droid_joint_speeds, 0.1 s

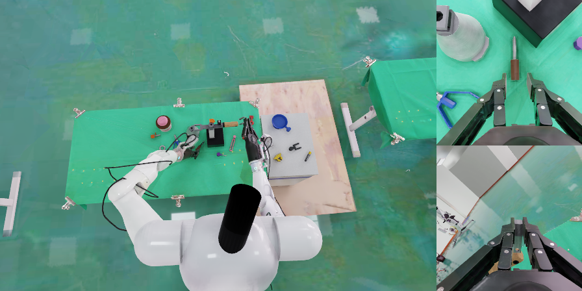R joints 18 -82 -18 76 37 -21 -77, 553 -139 259, 99 12 -8, 3 -73 -68, 13. L joints -65 54 69 -70 117 37 -77, 470 149 43, 38 -33 -87, -65 -76 0, 32. Camera 55 30 1415, 30 -1 -95, -3 -100 0

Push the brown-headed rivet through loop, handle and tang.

[-0.01, -0.01, 0.02, 0.02, 0.02, 0.03, -0.01, 1.00, 0.00, 0.00, 0.00, 0.00, 0.00, 0.00, 0.00, 0.68]
